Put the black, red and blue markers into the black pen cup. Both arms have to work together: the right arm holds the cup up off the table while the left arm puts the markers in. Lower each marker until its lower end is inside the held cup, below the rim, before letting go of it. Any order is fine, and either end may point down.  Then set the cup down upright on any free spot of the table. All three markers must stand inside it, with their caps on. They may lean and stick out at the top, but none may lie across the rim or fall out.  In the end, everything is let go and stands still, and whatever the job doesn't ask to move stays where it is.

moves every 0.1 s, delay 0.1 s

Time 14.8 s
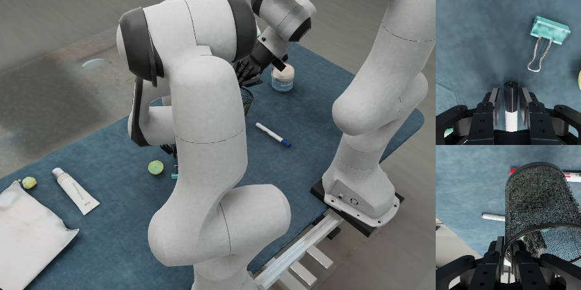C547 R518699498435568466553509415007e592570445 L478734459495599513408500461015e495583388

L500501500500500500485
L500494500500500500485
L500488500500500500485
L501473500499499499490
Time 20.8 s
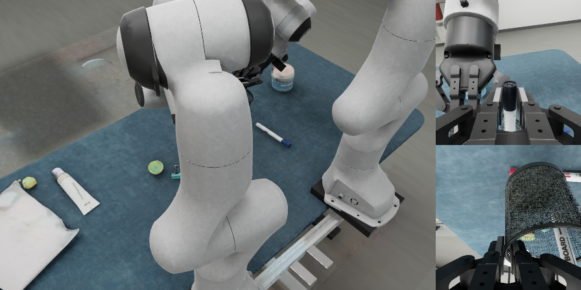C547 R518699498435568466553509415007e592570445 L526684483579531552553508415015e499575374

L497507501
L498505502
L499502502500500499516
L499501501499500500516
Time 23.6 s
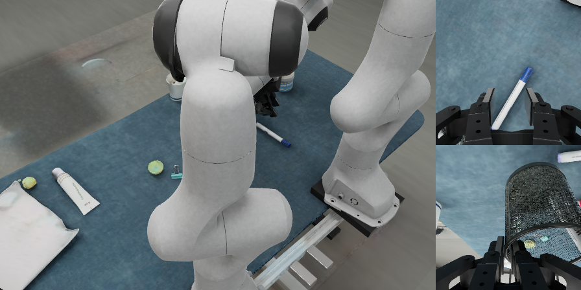C547 R533699512435568467552509415007e594572451 L552702476543589513473526407031e512576377

R509501509 L514516505501511516500
R508501508 L512516505501510516500
R508500508 L508516506501510516500
R508500508499500500494 L508515505501510516500
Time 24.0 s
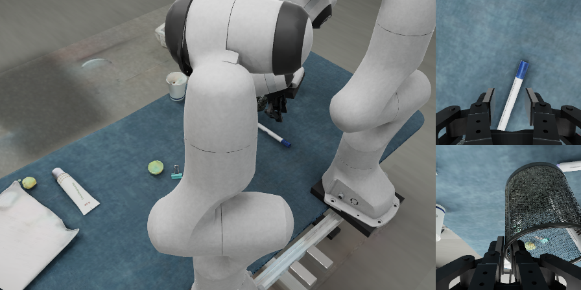C547 R537699515435568467552509415007e594572453 L557709476524597509453519414031e515578383

R505501505 L504508504501506510500
R505501505 L501507504501506510500
R505501505 L499507503501508511500
R505500506 L503508503500506510500
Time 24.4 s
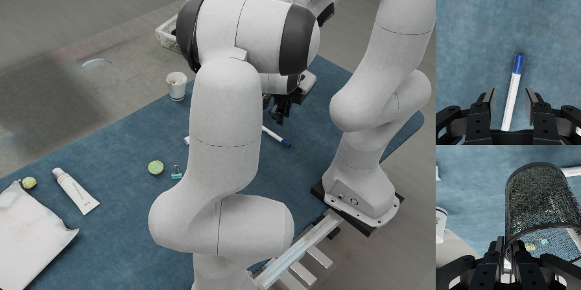C547 R539699518435568467552508415007e594573454 L558713477509599508441511420031e519580386

R505500505 L504507503501505509500
R504501504 L498506503501506510500
R505501505 L499506503501506511500
R506501505 L503507503501505508500
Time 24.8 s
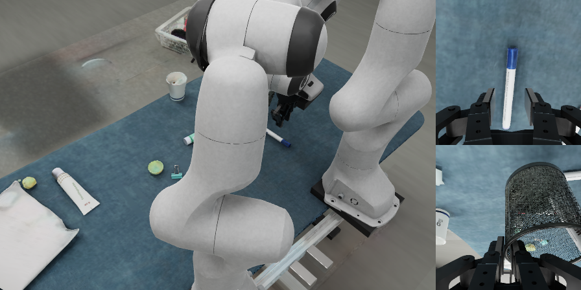C547 R541699519435568467552508415007e594573455 L559715477496600508433503426031e522582388

R505501505 L500507504501505507500
R503501504 L498505503501503504500
R501501502 L500502503
L501500502
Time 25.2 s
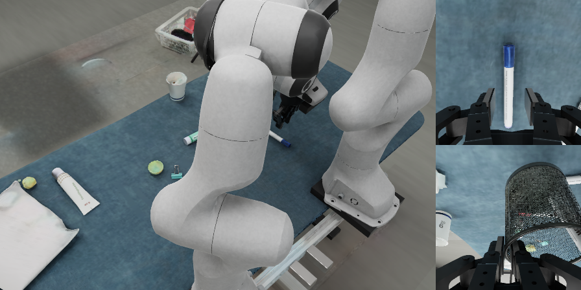C547 R543699521435568467552508415007e594573456 L559717478490599509430500429031e524584390

hold
hold
hold
hold
hold
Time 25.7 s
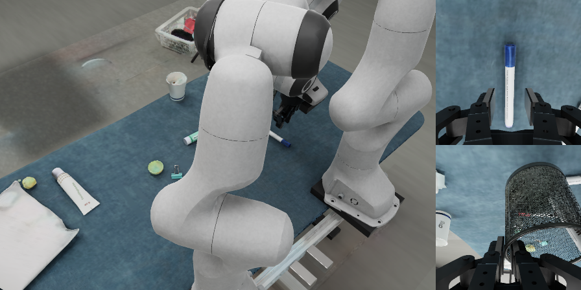C547 R543699521435568466552508415007e594573456 L559717478490599509430500429031e524584390

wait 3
L503507497
L506514494
L509524490
L510528489500501500500
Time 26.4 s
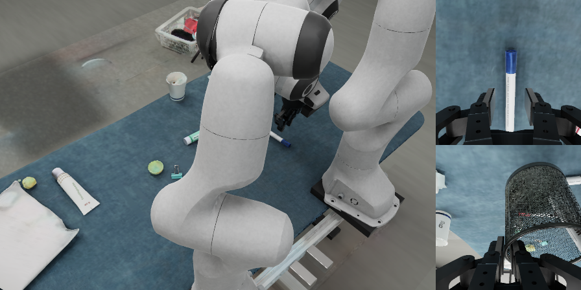C547 R543699521435568466552508415007e594573457 L561723476490599509430500429031e526586392

L509526491
L508523492
L503516497
L499512500
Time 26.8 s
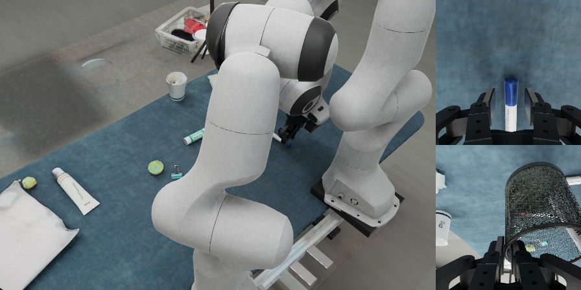C547 R543699521435568466552508415007e594573457 L565733473490599509429499430031e529590396

L498506502501500500493
L499503502501501500493
L500501500500501500471
L499501499500500500476
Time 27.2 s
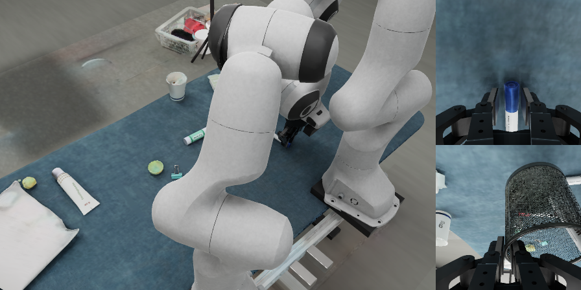C547 R543699521435568466552508415007e594573457 L564734473490599510428500430021e530591397

L499501500500500500479
L500501500500500500485
L500495500500500500485
L500488500500500500485
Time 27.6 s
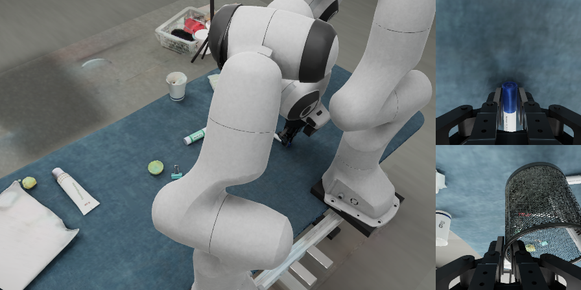C547 R543699521435568466552508415007e594573457 L564734473490599510428500430015e529590396

L499470500499499499490
L499457500
L498448501496498494490
L498449502494496490490
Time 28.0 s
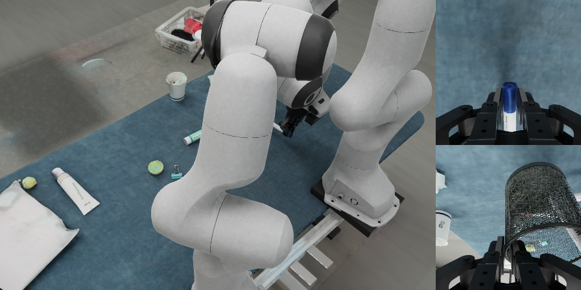C547 R543699521435568466552508415007e594573457 L564719475492599509430501429015e525585390

L497450505491494486490
L496449508491494485490
L499448511490494484490
L498450512491494484490
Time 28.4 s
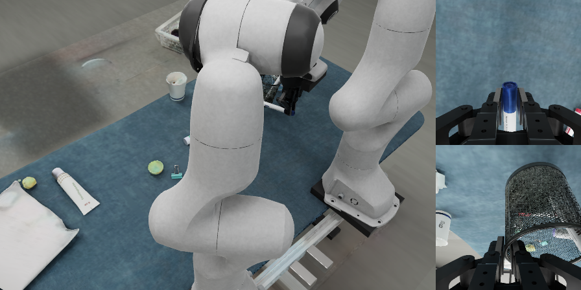C547 R543699521435568466552508415007e594573457 L562698479513599498439506421015e518579384

L496452516491494484490
L495453518491494484490
L495457520491494484490
L495462522491494484490
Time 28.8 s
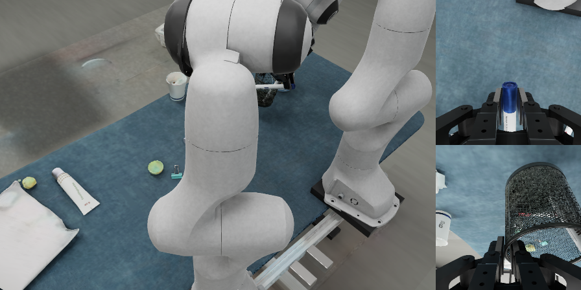C547 R543699521435568466552508415007e594573457 L559678486535593488449509414015e513579384

L495470522491494484490
L495474522491494484490
L495477521492494484490
L496480520492494484490
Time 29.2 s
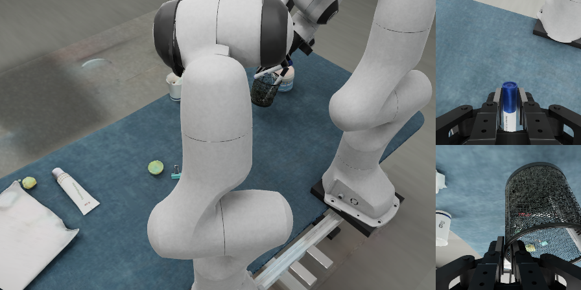C547 R543699521435568466552508415007e594573457 L557668496556581482460508409015e507584392

L496484518492494484490
L496486518492494484490
L497488516492493484490
L498489515492493484490
